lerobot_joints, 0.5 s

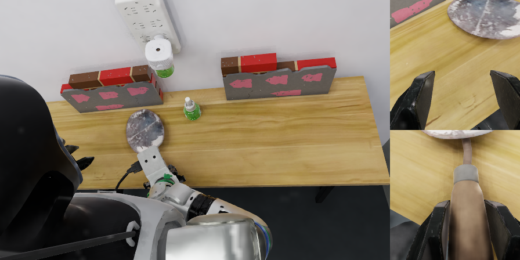R joints -23 -8 63 3 48 32 -48, 204 56 22, 59 33 -74, 52 -86 2, 31. L joints 0 87 -44 -6 -62 -13 -8, 216 252 94, 66 -34 -67, -46 -89 0, 55. Camera -17 -189 717, 43 22 -88, 11 -97 -20
{"right_j1.pos": -22.8, "right_j2.pos": -8.5, "right_j3.pos": 63.1, "right_j4.pos": 2.7, "right_j5.pos": 48.4, "right_j6.pos": 31.9, "right_j7.pos": -47.7, "right_grip.pos": 39, "left_j1.pos": -0.3, "left_j2.pos": 86.7, "left_j3.pos": -43.6, "left_j4.pos": -6.2, "left_j5.pos": -62.4, "left_j6.pos": -12.9, "left_j7.pos": -7.8, "left_grip.pos": 69}

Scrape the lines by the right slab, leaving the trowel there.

{"right_j1.pos": -23.0, "right_j2.pos": -8.3, "right_j3.pos": 58.4, "right_j4.pos": -12.0, "right_j5.pos": 57.8, "right_j6.pos": 44.3, "right_j7.pos": -59.8, "right_grip.pos": 0, "left_j1.pos": -0.3, "left_j2.pos": 86.7, "left_j3.pos": -43.6, "left_j4.pos": -6.2, "left_j5.pos": -62.4, "left_j6.pos": -12.9, "left_j7.pos": -7.8, "left_grip.pos": 70}
